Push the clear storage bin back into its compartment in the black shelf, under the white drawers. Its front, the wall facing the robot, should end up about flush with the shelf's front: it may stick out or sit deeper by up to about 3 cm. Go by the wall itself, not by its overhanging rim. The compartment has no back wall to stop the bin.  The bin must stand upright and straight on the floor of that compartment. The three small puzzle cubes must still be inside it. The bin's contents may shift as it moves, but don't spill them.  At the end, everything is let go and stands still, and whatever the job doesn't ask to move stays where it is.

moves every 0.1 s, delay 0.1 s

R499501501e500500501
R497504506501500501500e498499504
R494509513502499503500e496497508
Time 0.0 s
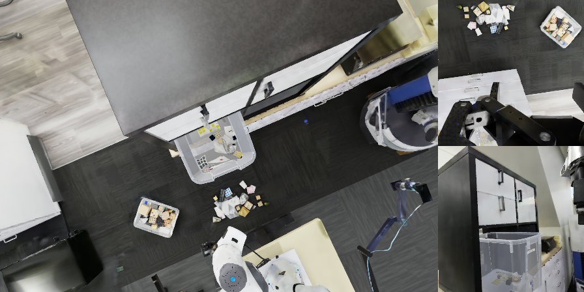C586 R495754178491600501405492471088e580672089

R490516522503499505500e493496514
R487523530504498506500e490494520
R486529537505498507500e488493525
R485534542506497508500e486493530
R486539546508497509500e484493534
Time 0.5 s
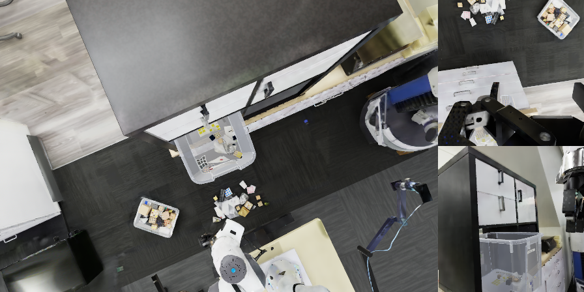C586 R491761188485599507405488471088e577670095

R488542549509497509500e482494537
R491545549510497509500e481496539
R494546549511498509500e480497541
R498546548513498508500e479499542
R504546547514498507500e478501543
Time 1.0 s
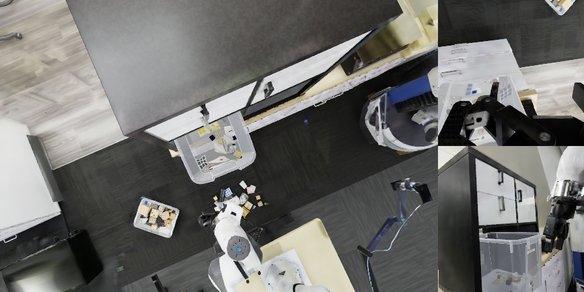C586 R489777206475595519407482467088e570669108

R509546544515499505500e478503543
R514544541515499503500e478505543
R518542537516499502500e478507542
R521539533517499500500e478509541
R524535529517499499500e479510538
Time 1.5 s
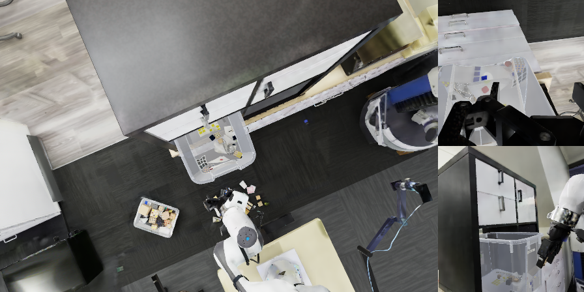C586 R493792220471589535408484465088e563670122

R526531524516498498500e480511535
R526526520515498497500e481512532
R525521516514498496500e483511528
R523516513513498496500e485511524
R521512510512498496500e488509519
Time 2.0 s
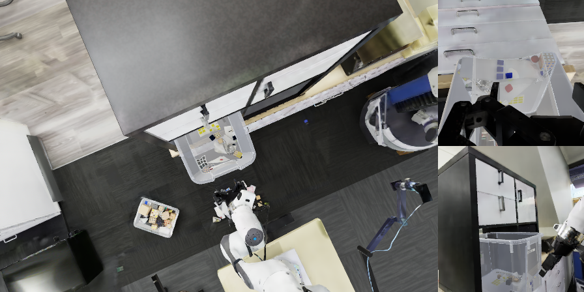C586 R502803228473582550408492462088e557674134

R519508508510499496500e491508515
R515505505507499497500e494505510
R510501503505499498500e497503505
R506498502503499498500
R505496502503499498500
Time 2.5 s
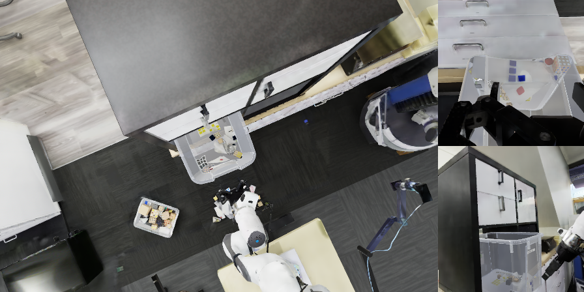C586 R507807230475579556408498462088e554676139

R504496502503499499500
R504496502
R503497501
R503498500
R501499499
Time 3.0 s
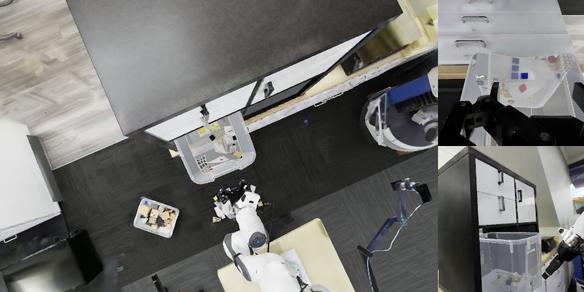C586 R508806231475578558408500461088e554676139

hold
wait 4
R496499510
R491500519
R487500529
R483502535
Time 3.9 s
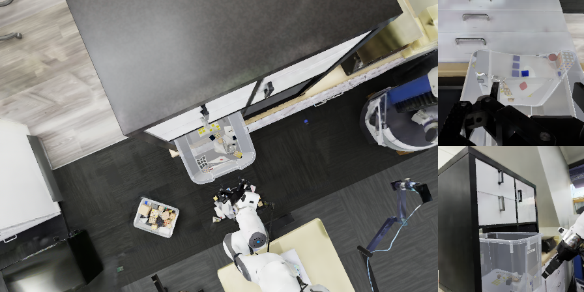C586 R507805232475577559408500461088e553677140

R481506538
R480508540497499499500
R482509537497499499500
R483508535
R484508536
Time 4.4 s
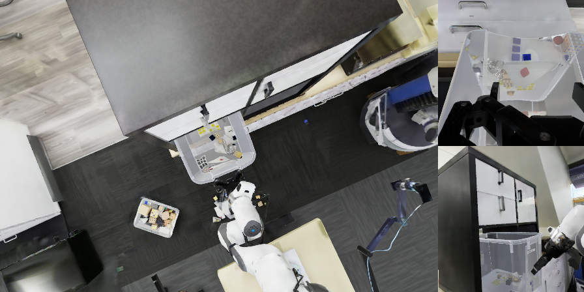C586 R502804243475577559408500461088e551679144

R483508539
R481508545
R478507551
R476506556
R475506558499498499500
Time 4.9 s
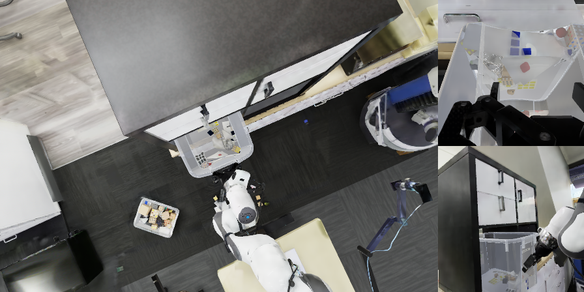C586 R498805255475578558408500460088e548683150

R475507558
R475507558
R476508556
R479508551
R481508545
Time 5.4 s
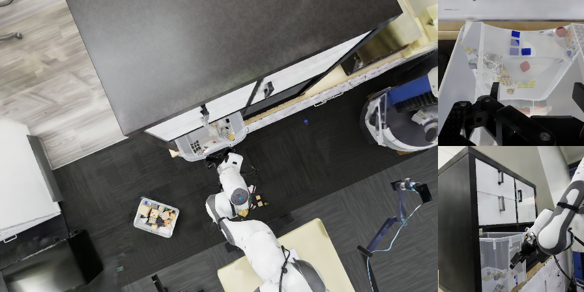C586 R490805273474578557408499460088e543690157

R486508533
R488507528
R490506525
R491505523
R492505522
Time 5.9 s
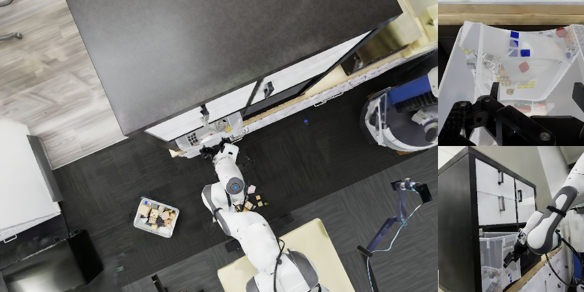C586 R486805281474578558408499460088e541695162

R493505520
R494505517
R495506516
R495506516
R495506516
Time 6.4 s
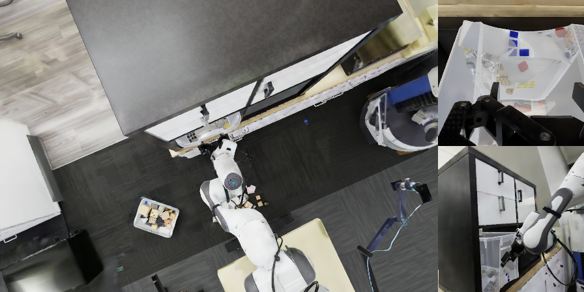C586 R485805284474577558409499460088e540698163

R496505514
R497505512
R498505510
R498505509
R499505508
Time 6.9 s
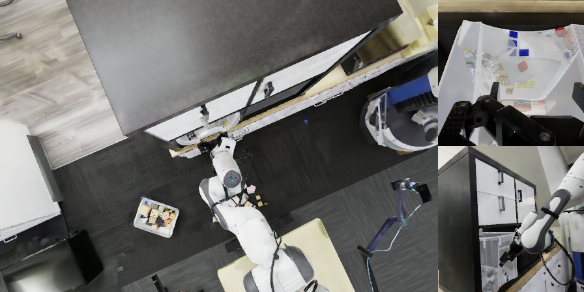C586 R484805286474577558409499460088e539699164

R499506507
R499505507
R500504505
R500503503
hold
